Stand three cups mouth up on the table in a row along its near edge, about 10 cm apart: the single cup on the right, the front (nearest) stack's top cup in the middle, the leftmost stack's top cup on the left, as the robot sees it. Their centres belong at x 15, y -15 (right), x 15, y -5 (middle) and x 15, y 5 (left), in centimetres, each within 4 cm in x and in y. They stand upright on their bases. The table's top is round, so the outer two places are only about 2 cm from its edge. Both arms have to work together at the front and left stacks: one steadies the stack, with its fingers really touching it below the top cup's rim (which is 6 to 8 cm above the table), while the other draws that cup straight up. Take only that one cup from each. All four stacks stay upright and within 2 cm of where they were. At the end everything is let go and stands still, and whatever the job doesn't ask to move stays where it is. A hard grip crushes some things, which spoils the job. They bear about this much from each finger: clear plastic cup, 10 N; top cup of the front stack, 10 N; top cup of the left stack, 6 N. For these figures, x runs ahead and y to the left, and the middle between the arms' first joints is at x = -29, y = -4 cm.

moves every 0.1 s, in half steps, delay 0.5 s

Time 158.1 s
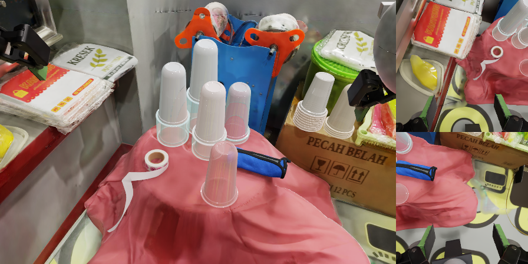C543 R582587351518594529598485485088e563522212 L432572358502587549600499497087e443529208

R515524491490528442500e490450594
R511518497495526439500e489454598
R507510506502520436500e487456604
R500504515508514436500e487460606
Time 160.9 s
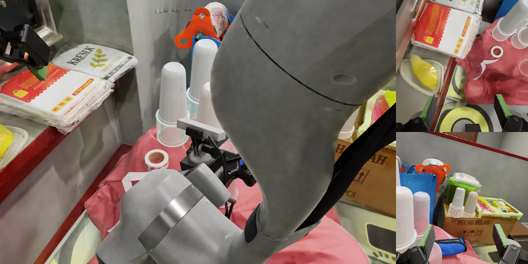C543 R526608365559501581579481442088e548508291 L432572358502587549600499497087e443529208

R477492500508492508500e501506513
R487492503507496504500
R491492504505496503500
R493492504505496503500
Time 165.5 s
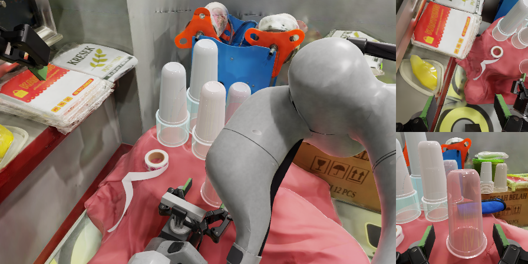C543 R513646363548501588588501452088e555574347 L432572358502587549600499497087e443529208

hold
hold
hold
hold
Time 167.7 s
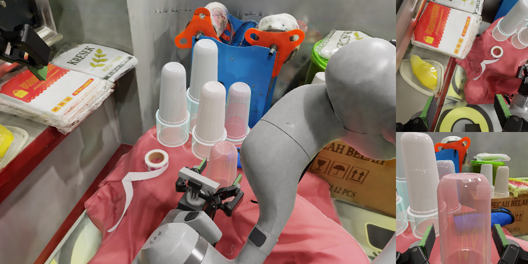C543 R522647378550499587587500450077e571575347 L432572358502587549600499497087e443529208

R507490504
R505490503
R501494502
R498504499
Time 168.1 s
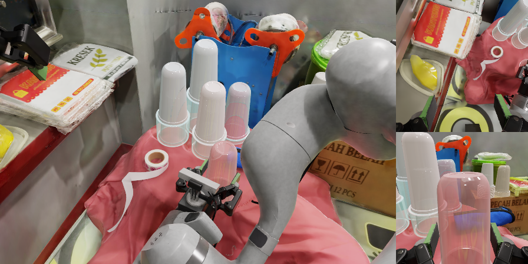C543 R521647378549500587587500451077e571574347 L432572358502587549600499497087e443529208

R496516499
R495530497
R495540497
R495550495
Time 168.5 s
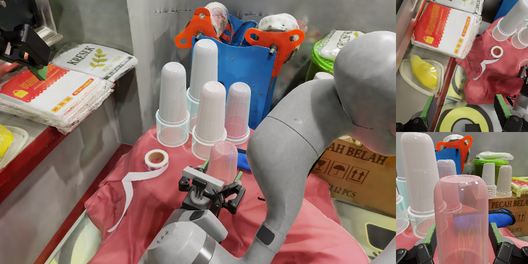C543 R523646378547500588588500453077e573571347 L432572358502587549600499497087e443529208

R491556494
R488562489499504504500
R485566486497506505500
R485558486496506507500
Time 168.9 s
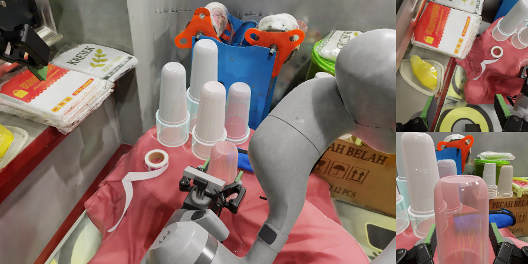C543 R523647379546501589589499454077e573571347 L432572358502587549600499497087e443529208

R488556484496506507500
R489552485496508507500
R489554485496508507500
R490558483494508507500
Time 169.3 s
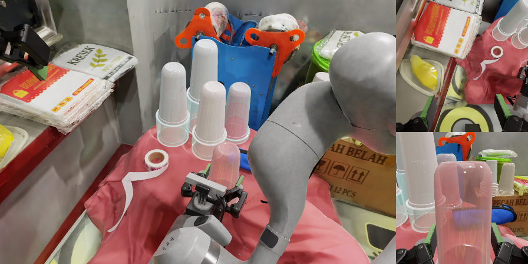C543 R523652378545501589589498455077e572572347 L432572358502587549600499497087e443529208

R491562481494506507500
R489566480492506506500
R489572479492506508500
R489572479492506508500
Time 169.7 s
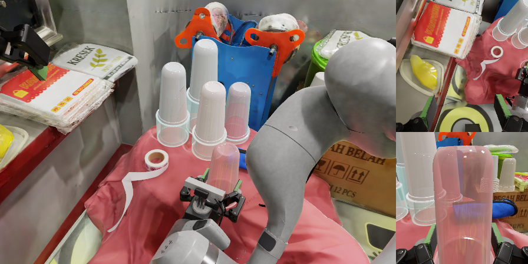C543 R523654377545503589589498455078e571574347 L432572358502587549600499497087e443529208

R489572479492506508500
R489570479492506506500
R489570479490506506500
R489568479490508506500
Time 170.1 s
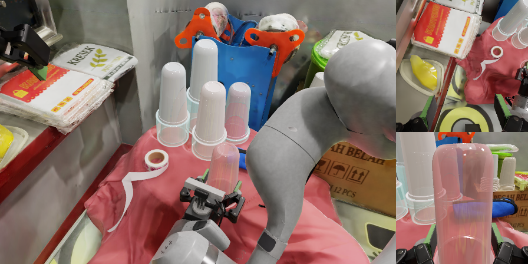C543 R523654377545503589589499455078e571575347 L432572358502587549600499497087e443529208

R489568479492508506500
R489568479492508506500
R489566479492506506500
R489566479492506506500
R493544486497506503500
R498522493502506501500
R499498496504506499500
R500476500507506498500
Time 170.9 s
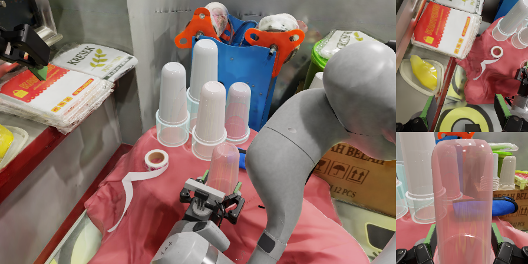C543 R523655377545503589589499455078e571575347 L432572358502587549600499497087e443529208

R500444500506506500500
R500416500506506500500
R501392496502506499500
R508382494501506498500
R513400491499506498500
R515420489499506498500
R515454489499506498500e518482494
R511480490499506498500e507498498
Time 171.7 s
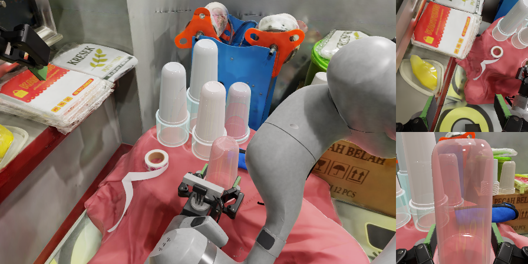C543 R521646378545501589589501455078e573572347 L432572358502587549600499497087e443529208

R510494492499508498500
R508498494498508499500
R507498496500508500500
R507498498500508500500
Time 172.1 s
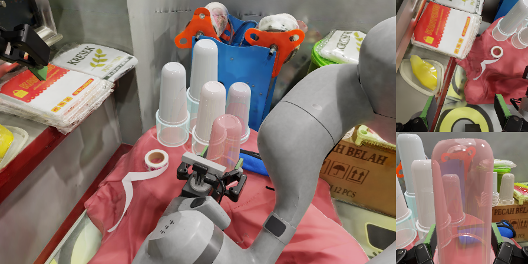C543 R521634378545500589589501455078e578565345 L432572358502587549600499497087e443529208

R505498497500508500500
R503502497498508499500
R501504498498506501500
R498506499
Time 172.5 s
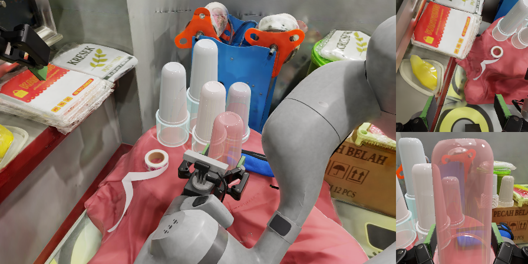C543 R522632377544500590590500456078e579563344 L432572358502587549600499497087e443529208

R496508501
R498510499
R498508499
R499506498
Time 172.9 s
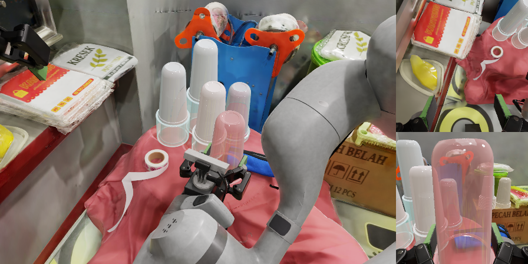C543 R523631377546499589589499454078e579563344 L432572358502587549600499497087e443529208

hold
hold
hold
hold
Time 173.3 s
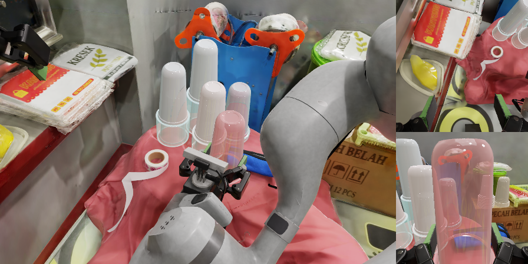C543 R523631377547500588588499453078e579564345 L432572358502587549600499497087e443529208

hold
hold
R507496504500498494500
R513496505497496489500
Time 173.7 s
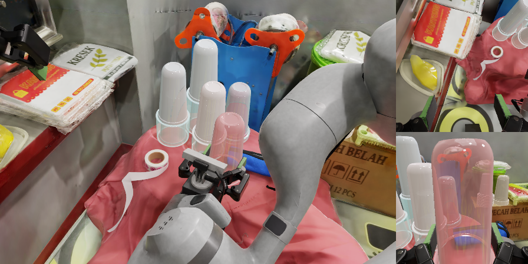C543 R523632377548501588588499452078e579565345 L432572358502587549600499497087e443529208

R529496510490492475500
R542492515485490461500
R553488520479486453500
R563484521478482449500
R567482520477480446500
R568480518475478444500
R559480513478480449500e521366429
R549480509481480454500e508376430
R534482505471484428500
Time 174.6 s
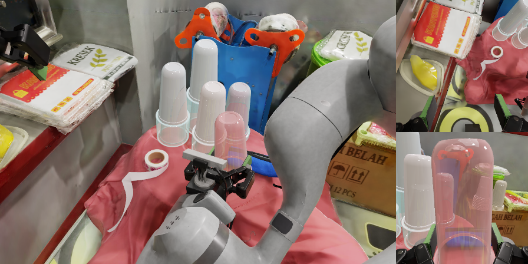C543 R528633379547501589587480455078e581559343 L432572358502587549600499497087e443529208

R521486499460488401500
R509488498453490378500
R500488500450490369500e403402444
R494488500449488365500e395408442
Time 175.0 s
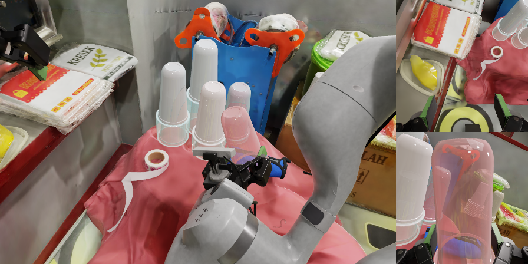C543 R535632381542501591583459462078e586548337 L432572358502587549600499497087e443529208

R495484505449490365500
R495480511451490363500
R499482512449492365500
R501488511449494365500
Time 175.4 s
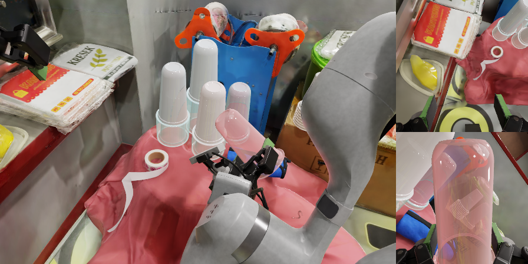C543 R539632381540502592555420478078e582537331 L432572358502587549600499497087e443529208

R504492509449496365500e434450443
R502492509447496364500e438456446
R500492508447498364500
R498488508447498364500
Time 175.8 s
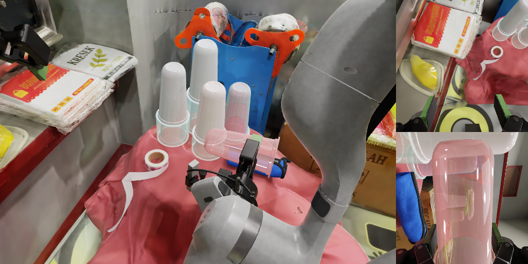C543 R538632381538501593483402508078e569528326 L432572358502587549600499497087e443529208

R502490507446498366500
R505504505461498405500
R505516505477498444500
R505528505488498474500
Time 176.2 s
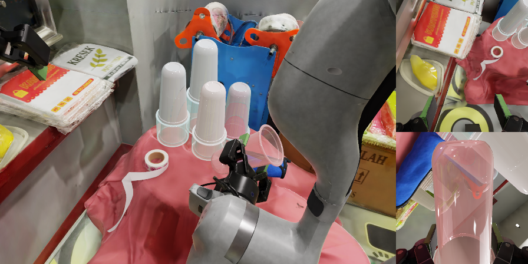C543 R538632381537500593431433528078e562524322 L432572358502587549600499497087e443529208

R503536505491498485500
R500540506494498490500
R498538506494498492500
R496538507495498495500e489528528
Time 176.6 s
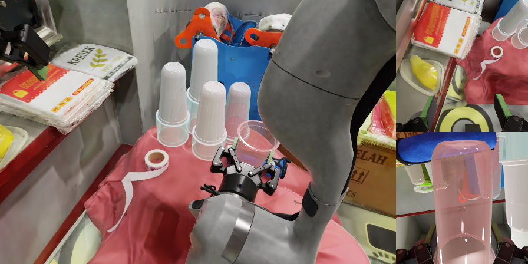C543 R538631381537499593407492537078e557522319 L432572358502587549600499497087e443529208

R494536507495496495500e489528526
R494532509497496495500
R494526507499496496500
R496524507499496496500
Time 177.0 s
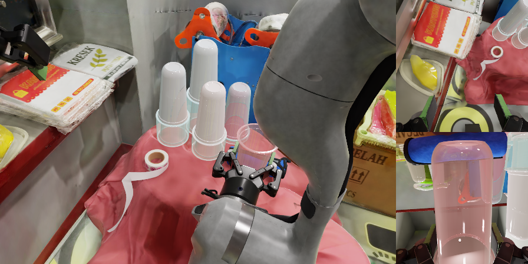C543 R539634381538499593407496538078e555523320 L432572358502587549600499497087e443529208

R496526507499494498500
R497524505499494498500
R496520507499494498500
R496516507499494498500
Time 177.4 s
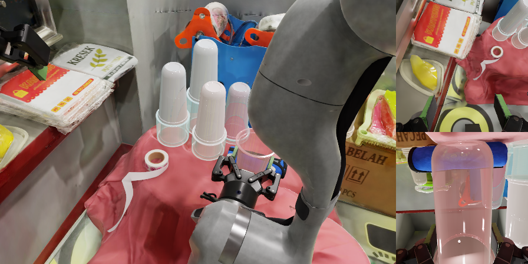C543 R539637381538500592408498538078e554526323 L432572358502587549600499497087e443529208

R496516507498494499500
R496516507498494499500
R496516507498494499500
R497516505498494499500
